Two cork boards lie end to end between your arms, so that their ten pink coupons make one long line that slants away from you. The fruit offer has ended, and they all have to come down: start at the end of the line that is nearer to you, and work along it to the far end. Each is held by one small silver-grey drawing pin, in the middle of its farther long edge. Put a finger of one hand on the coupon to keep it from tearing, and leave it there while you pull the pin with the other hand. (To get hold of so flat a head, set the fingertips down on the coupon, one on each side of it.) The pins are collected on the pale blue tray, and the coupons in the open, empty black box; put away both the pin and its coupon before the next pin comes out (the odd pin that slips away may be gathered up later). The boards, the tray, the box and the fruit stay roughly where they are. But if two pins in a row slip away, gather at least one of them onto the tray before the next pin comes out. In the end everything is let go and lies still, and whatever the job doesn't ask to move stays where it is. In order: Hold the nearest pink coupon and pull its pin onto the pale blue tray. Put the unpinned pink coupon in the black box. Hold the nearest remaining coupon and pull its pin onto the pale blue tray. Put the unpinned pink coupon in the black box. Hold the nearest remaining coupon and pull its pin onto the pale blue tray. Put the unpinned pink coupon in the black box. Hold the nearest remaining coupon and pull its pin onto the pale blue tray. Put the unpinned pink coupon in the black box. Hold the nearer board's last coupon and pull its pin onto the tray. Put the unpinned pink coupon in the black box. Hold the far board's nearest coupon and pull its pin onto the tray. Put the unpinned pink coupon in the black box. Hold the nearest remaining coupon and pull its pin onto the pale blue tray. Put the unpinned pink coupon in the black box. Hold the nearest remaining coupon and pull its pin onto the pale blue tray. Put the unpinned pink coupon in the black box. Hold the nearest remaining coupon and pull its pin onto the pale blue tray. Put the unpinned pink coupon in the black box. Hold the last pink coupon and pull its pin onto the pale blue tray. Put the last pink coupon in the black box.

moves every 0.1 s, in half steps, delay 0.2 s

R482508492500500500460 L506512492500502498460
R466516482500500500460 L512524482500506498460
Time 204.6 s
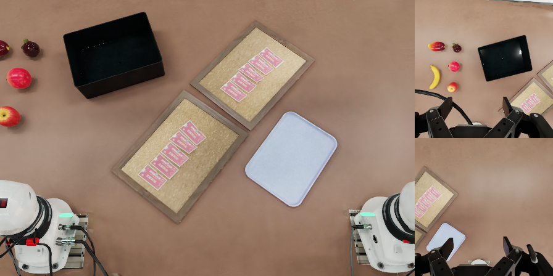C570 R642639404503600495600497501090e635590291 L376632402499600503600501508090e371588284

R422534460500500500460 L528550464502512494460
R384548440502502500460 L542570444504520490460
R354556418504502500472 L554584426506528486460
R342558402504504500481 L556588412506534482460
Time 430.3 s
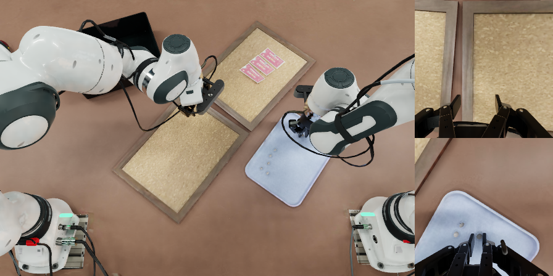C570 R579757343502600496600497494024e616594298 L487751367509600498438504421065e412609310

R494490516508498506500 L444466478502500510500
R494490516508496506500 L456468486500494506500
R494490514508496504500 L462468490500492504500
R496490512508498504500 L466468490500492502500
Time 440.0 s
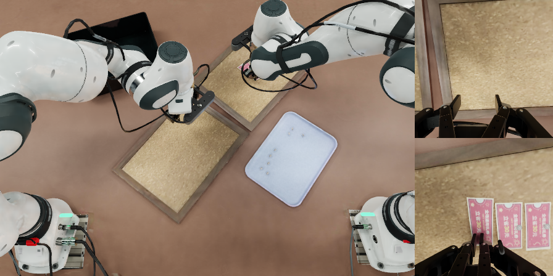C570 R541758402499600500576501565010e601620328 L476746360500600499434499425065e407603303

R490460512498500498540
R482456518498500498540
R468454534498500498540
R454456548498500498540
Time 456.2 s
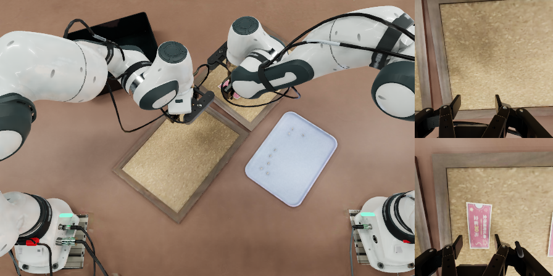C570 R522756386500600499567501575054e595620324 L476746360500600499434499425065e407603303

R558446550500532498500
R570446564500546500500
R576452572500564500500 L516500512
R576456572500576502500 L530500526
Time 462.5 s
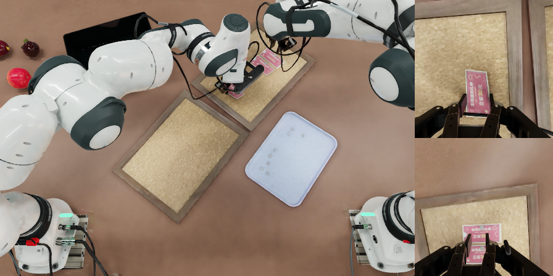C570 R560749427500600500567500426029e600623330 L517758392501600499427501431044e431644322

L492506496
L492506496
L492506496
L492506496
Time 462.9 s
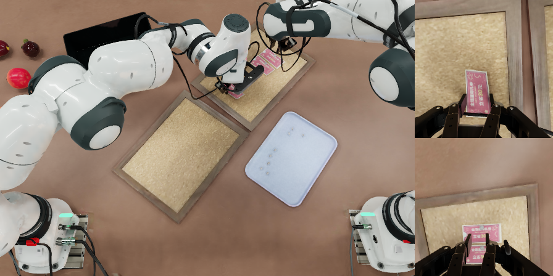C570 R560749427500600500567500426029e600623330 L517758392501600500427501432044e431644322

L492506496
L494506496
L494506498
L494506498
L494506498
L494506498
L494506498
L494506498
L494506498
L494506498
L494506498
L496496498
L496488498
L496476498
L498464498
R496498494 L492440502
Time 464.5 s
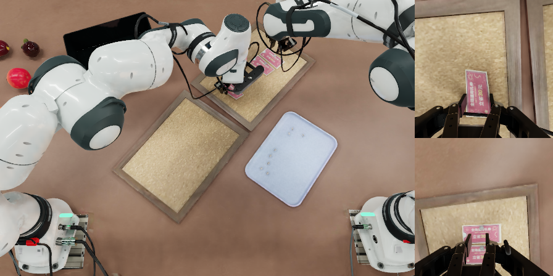C570 R560749427500600500567500426029e600623330 L517758391500600499427499432044e431644322

R492498490 L486416506
R482500480 L446384520
R472498470 L402362530
R468498464 L354362536
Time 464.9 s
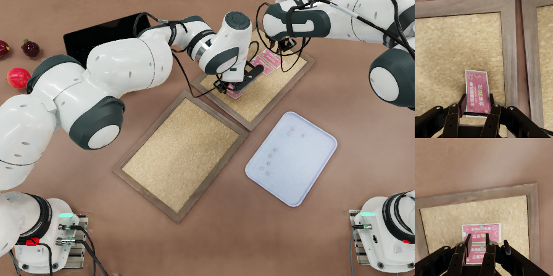C570 R560749426500600499567500426029e600623330 L515755392498600499427498432044e429642321

R468496462 L322368534
R472496468 L306386530
R478494472 L306402524500502494490
R486494482 L308424522502502492490
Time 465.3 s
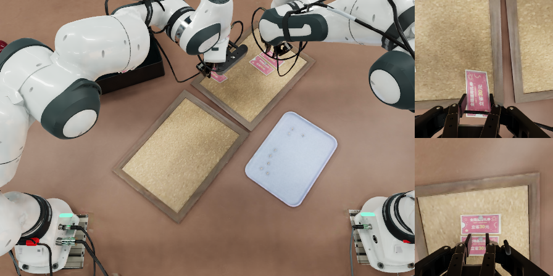C570 R555750421500600499569499428029e599622329 L494738401497600499428497430044e419626321

R492494488 L312442522502502492490
R496496494 L314458522502502492490
R498496498 L318466524504502490490e402428474
R498496498 L320472528504502490490e406438476
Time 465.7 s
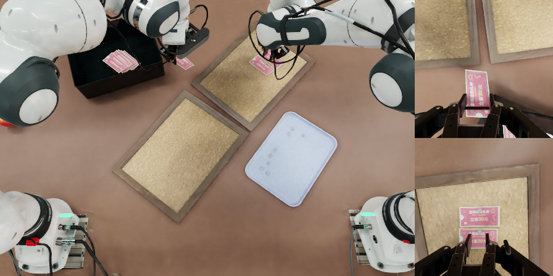C570 R553749419500600499569499428029e598621327 L468732408496600498428495431044e407614320

R498496498 L322472530504502490490
R498496500 L322472532504502492490
R498496498 L326474532506502492490
L340506530506502492490
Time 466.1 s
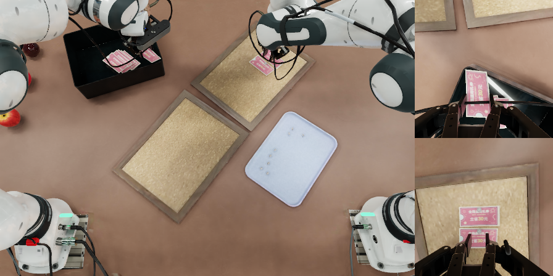C570 R553749418499600499568500427029e598621327 L439732415496600497428495431044e395608321

L354540530508502492490
R506500502 L398576518508500490490
R508500504 L438602512506500490490
R506502504 L478590508506500490490
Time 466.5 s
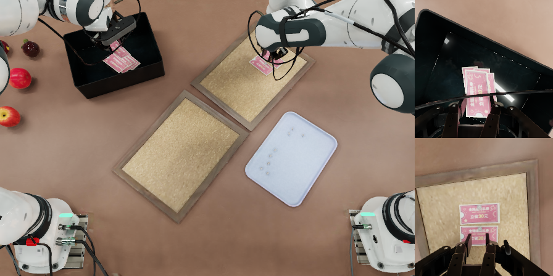C570 R552749418499600499567500426029e598620326 L412736420496600497427495431044e387607323

R502502504 L500568508506500490490
R500502502 L512532510506498490490
L512502512506498490490
L512482516508498490490
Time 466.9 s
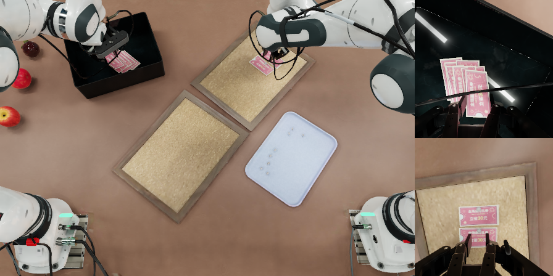C570 R553749418500600500567500426029e598620326 L405752420496600496427495432044e386613329

L512480516508498490490
L512482514506498490515
L512484514506498490515
L512484514506498490515
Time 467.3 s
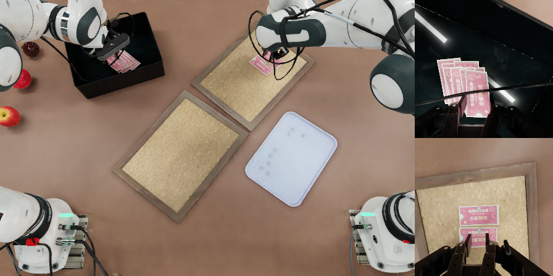C570 R553749418500600500567500426029e598620326 L405754420496600497427495432044e387614330

L512484514506498490508
L512484514506498490500
L512482514506498490500
L508482512506498492500
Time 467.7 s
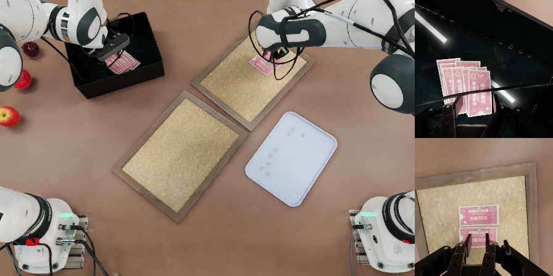C570 R553749418500600500567500426029e598620326 L405754420497600497427495432059e387614330

L504484508504500496500
L500486502
L498488498
L498492496
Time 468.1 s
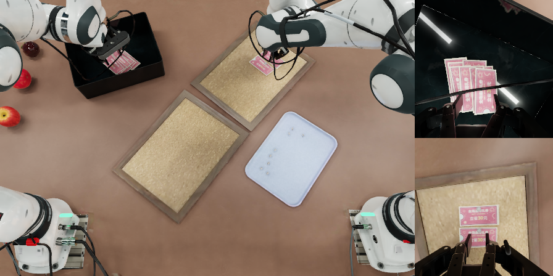C570 R553749418500600500567500426029e598620326 L406753422500600499427499432059e387614330

L498496494
L498500492
L498502490
L498502490
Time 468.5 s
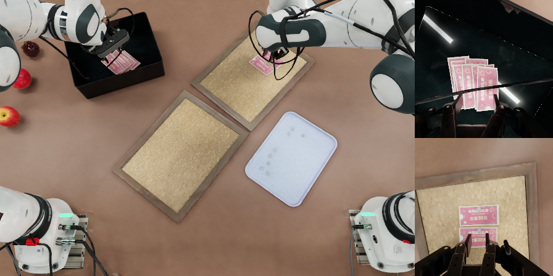C570 R553749418500600500567500426029e598620326 L407752423500600500427500432059e386613330

L498502492
L498500494
L500498496
hold
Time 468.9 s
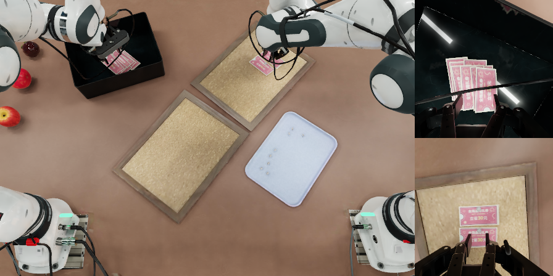C570 R553749418500600500567500426029e598620326 L406752422500600499427500432059e386613330

hold
hold
hold
hold
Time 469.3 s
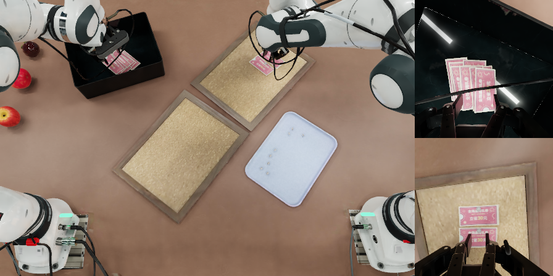C570 R553749418500600500567500426029e598620326 L406752422500600499427500432059e386613329

hold
L502482500
L506462500
L514412500
L522370500
L554348500502498500460
L580344500502498502460
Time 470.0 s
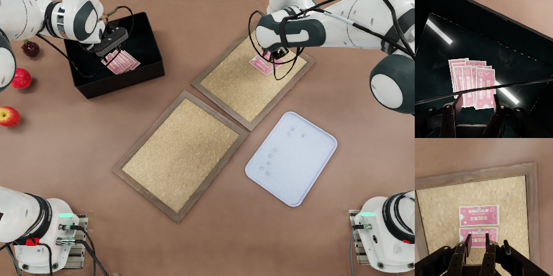C570 R553749418500600500567500426029e598621326 L408744421501600499427500432059e386609325

L622386500502496502460
L652432502502496504461
L670478508502496504477
L674506514500494504486
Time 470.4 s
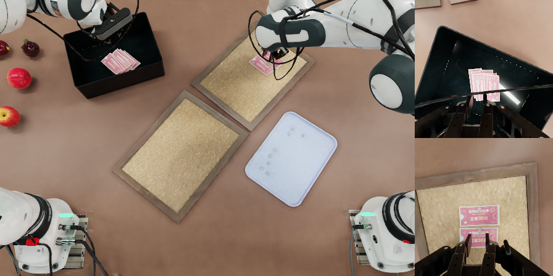C570 R553749418500600500567500426029e598621326 L420723419503600499426501432018e386603317

L674518522500486498500
L674522530498478494500
L676526532496466482500
L682526530492456472500e546574562
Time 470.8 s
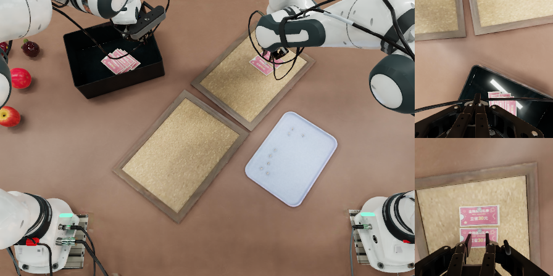C570 R553749418500600500567500426029e598621326 L447720415504600499428502431000e393605317

L684534528490446464500e540574560
L686542530488438456500
L686554532488432450500
L682562532486428448500
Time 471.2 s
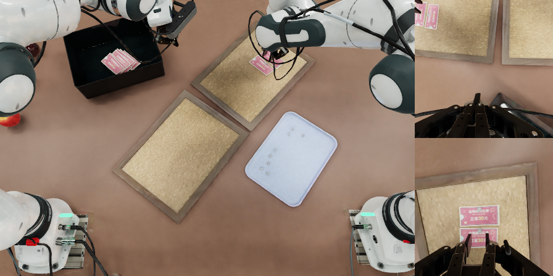C570 R553749418500600500567500426029e598621326 L473722414518598497444508418000e400612322

L680566530486426446500
L680566528486426446500
L678570528486428448500
L678572530484430450500
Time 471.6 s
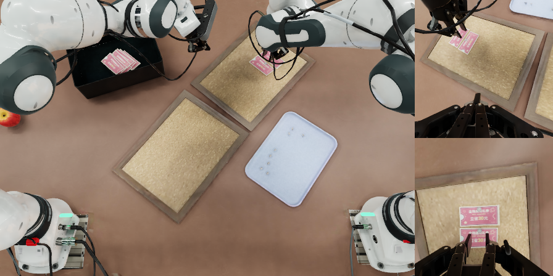C570 R553749418500600500567500426029e598621326 L503730414547588503482513402000e406621328

L662576538486436454500
L648578546488442456500
L620574552490450462500
L596568558492458468500
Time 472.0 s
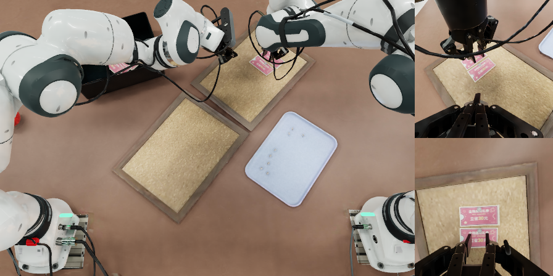C570 R553749418500600500567500426029e598621326 L524738413562578513511508401000e413633331

L566554556494470478500
L546538554496478484500
L530520546496484488500
L518510538498486492500
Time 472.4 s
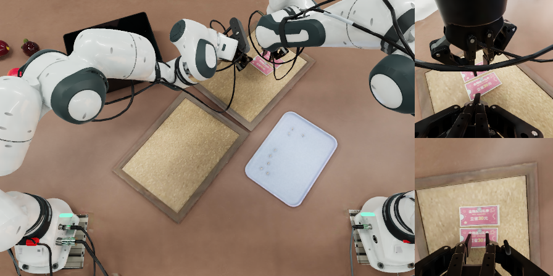C570 R553749418500600500567500426029e598621326 L537747416568570520526502404000e420648334

L512506530498488494500
L508508524498490496500
L504512522498492496500
L502514522498492496500
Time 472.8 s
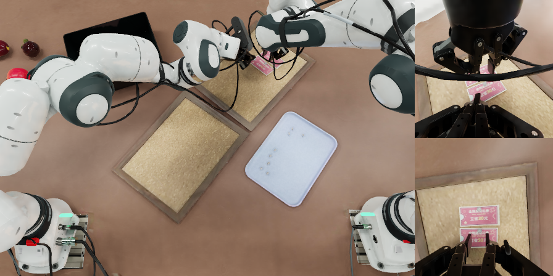C570 R553749418500600500567500426029e598621326 L540747418569569522529501404000e422653334

L502514520500492496500
L504508516500494498500
L504502512
L504496506
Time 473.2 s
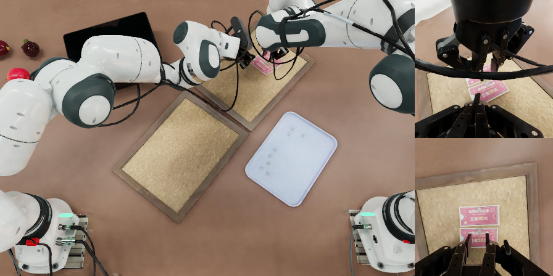C570 R553749418500600500567500426029e598621326 L540749420569568523532500405000e422655334

L502492502
L500494500
L496498500
L496500498
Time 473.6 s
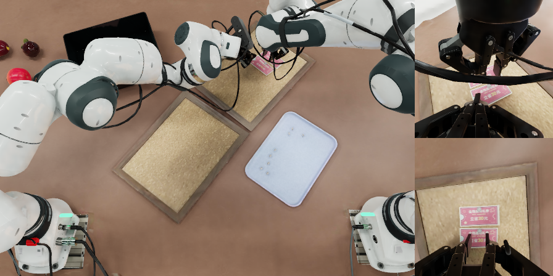C570 R553749418500600500567500426029e598621327 L541749421570568524533500406000e423657334

L496500498
L496500498
L496500496
L496500496
L498500496
L498500496
L498500496
R500514498 L502512498
R502530498 L508522500
R502544496 L514532502
R502554498 L520540506
R500550500 L520536510
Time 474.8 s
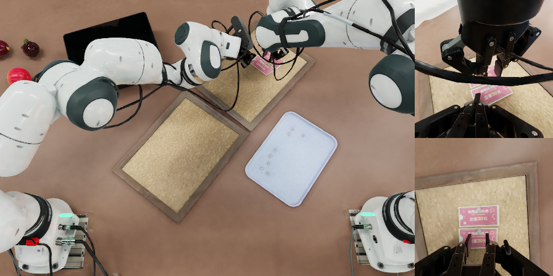C570 R553751418501600499567499426029e598622327 L541751421569568524533500406000e423658333

R496542500 L520532512
R494530502 L514524512
R492518502 L512516510
R490512504 L510512508
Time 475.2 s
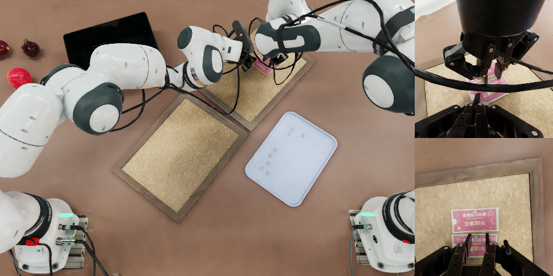C570 R554757418502600499567498426029e597624328 L542755421568569525534500406000e425661332

R490508504 L510508508
R490508504 L510508506
R490510504 L508508506
R490510504 L508508506
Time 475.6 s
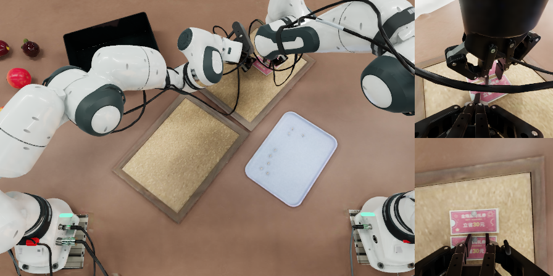C570 R554758417502600500567498426029e596625329 L542756421569568525534500406000e425663332

R490510504 L508508506
R490508504 L508508506
R490508504 L508508506
R490508502 L508508504
R492508500 L504508502
R494508500 L502508500
R494508500 L500508496
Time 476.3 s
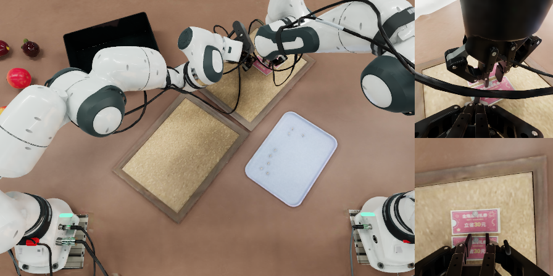C570 R554758418501600500567499426029e596625329 L543756422569568524533500406000e425665332

R496506500500502502471 L498508496
R496504500500502502471 L496508496
R496504498500500502472 L496506496
R500506496498500500488 L496506496
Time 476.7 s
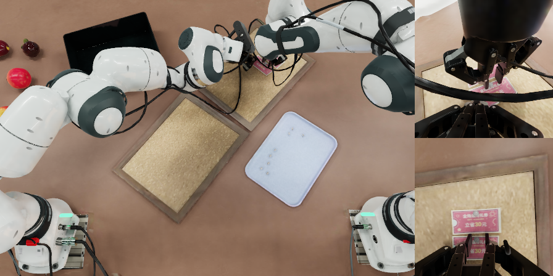C570 R553758418500600500567500426020e597625329 L543756422570567525533500406000e425666332

R502506494498500500491 L496506496
R502506494498500500491 L496506496
R502506494498500500491 L496506496
R502506494 L496506496
R502506494 L496506496
R502506494 L496506496
R502506494 L496506496
R502506494 L496506496
R502506494 L496506496
R502506494 L496506496
R502506494 L496506496
R502496494 L496506496
R500488496 L496506496
R500476496 L496506496
R500464496 L496506496
R502442488 L496506496
R504422478 L496506496
R512412426 L496506496
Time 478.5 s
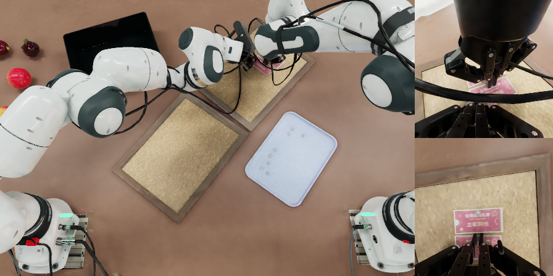C570 R553758419500600501567501425009e597625329 L543756422570567524533500406000e425666332

R520408374498498500491 L496506496
R528422320498488498491 L496506496
R540440286498478498491 L496506496
R552454272500464498491 L498498496
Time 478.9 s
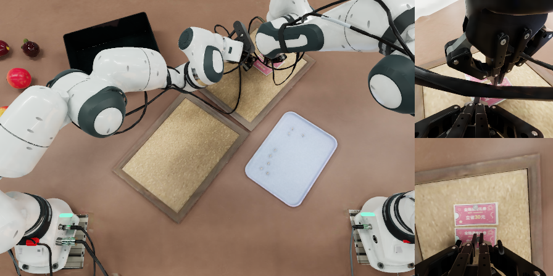C570 R552752413499600500567501426009e598619325 L543756422570567524533500406000e425666332

R562462272502450496491 L498492498
R568464276502440496491 L498478498
R568464280502432496491 L498466498
R564466284502430498491 L484458484498500500540
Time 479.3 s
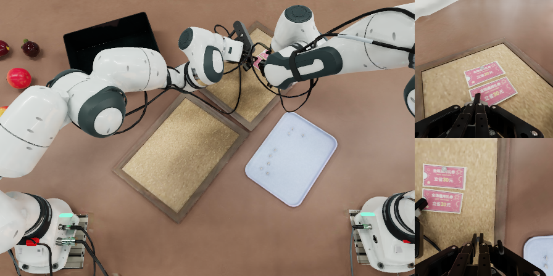C570 R555750382499600499581500441009e604604310 L543756422570567524533500406000e425665333

R562468288502428498491 L470452468498500500540
R558490314504434498491 L436444438500506506540
R554512340504438500491 L404438412502512510540
R548522388504452500491 L378438392504524522536
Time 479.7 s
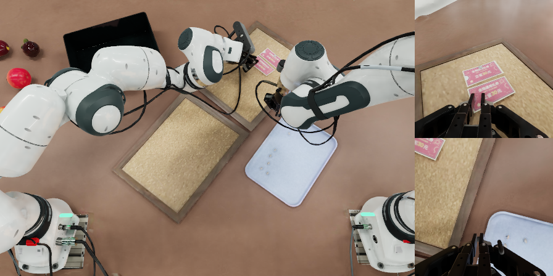C570 R559750357499600498594500467009e609597300 L543756420570568524533499405022e424662333

R540526426502462498491 L358442380506534532522
R532516460502476498491 L344448376508544542509
R522510478502484498491 L338454372510552550500
R518506486502488498491 L334458376512560558500
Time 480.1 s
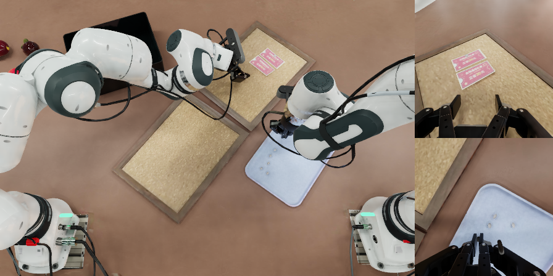C570 R563754341499600499599501489009e611595296 L531753408567573516520504402065e416646335

R516506486502490498491 L334458384516564560500
R518506486502492496491 L340454388518564560500
R518504484502492496491 L350452390518564560500
R518504486500494496520 L356452390518560556500
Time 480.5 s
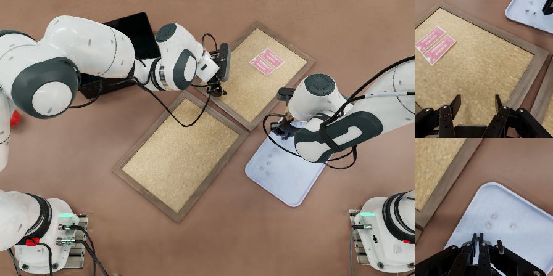C570 R563756341499600500600501492009e610595297 L509753388543590499479509403065e412624326

R516504486500496498520 L360452392516556552500
R516502486500496498520 L368452398514548544500e462408408
R516500488502496498510 L374452404512542538500
R516500488 L400452426510530526500
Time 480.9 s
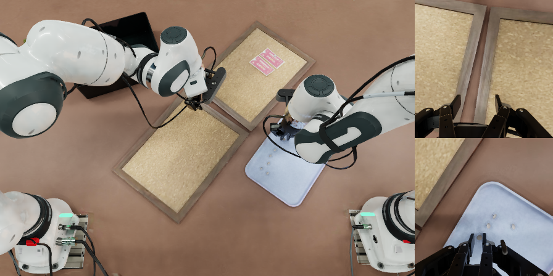C570 R563756341499600499600501493024e610595297 L492752373517598495448505415065e412613316

R516498488 L422454446510520518500
R516498486 L452456470508510508500
R516498488 L472460486506502502500
R514496490 L484462496
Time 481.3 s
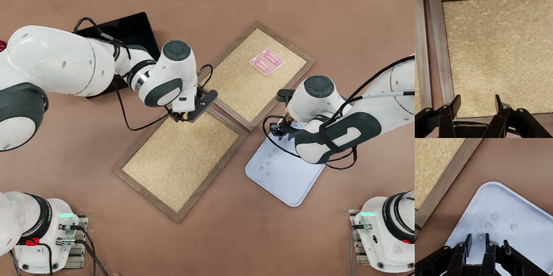C570 R563757340499600500600501494029e610596297 L478751361499600497432498427065e409606308

R510494494 L488464502
R504492496 L490464502504498498500
R500490498 L492462502504498498500
R498488500 L494464500
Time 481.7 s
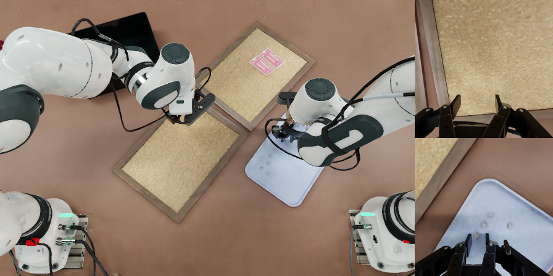C570 R565758339500600500600500495029e610596297 L476751361499600497432497427065e408605307

R500488500 L496470498
R502490500 L498482498
R504494500 L500494498
R504496498
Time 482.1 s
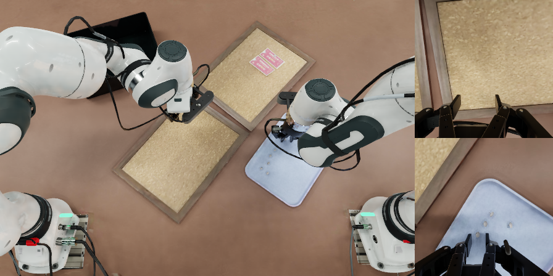C570 R565757339500600500600500495029e610595297 L475746361500600499432499427065e406603305

L504508500
L504508502
L506508502
L506506504
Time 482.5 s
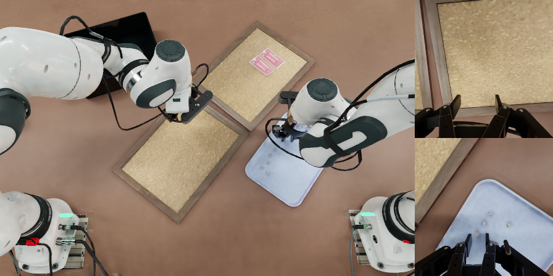C570 R565756339499600501600501495029e611595296 L475745361500600499432499427065e405602304

L506506504
L506506504
L506506504
L506504504
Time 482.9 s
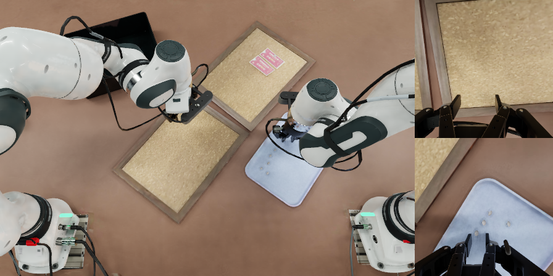C570 R565756339500600500600500495029e611595296 L475746360499600499432499426065e405602304

L508502506
L508500506
L508500506
L504500504
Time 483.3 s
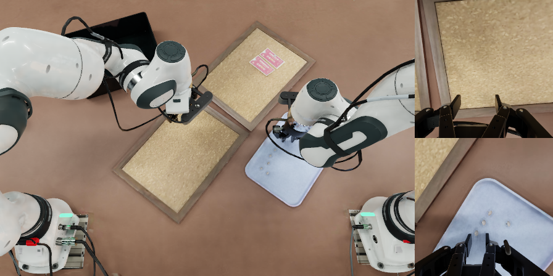C570 R565756339500600500600500495029e611595296 L475746360499600499432499426065e406602304

hold
hold
hold
hold
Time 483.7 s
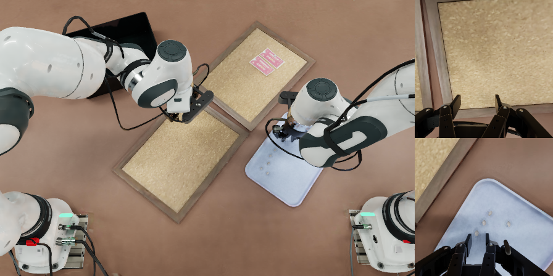C570 R565756339500600500600500495029e611595296 L476746361499600499432499426065e406603305

hold
R500488502498494500481
R500474506498490500481
R496456542500476500482
R492442576500464502500
R488452614500452502500
